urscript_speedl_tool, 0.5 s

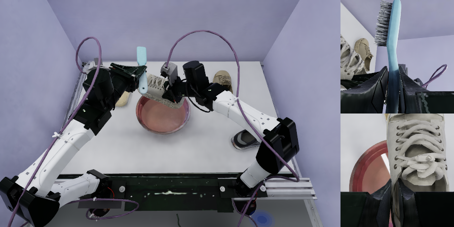R -24 627 459, -81 46 38, 44 3 90, 7. L -101 479 462, 35 9 93, 21 -98 2, 16. Camera 849, 0 86 50, 100 0 0

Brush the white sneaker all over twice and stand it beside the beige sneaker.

speedl(in_tool([0.056, 0.009, -0.086, 0.52, -0.08, 0.99]), a=5) # right
rq_move(255) # right
speedl(in_tool([-0.145, -0.095, -0.121, -0.17, 0.04, -0.22]), a=5) # left
rq_move(255) # left
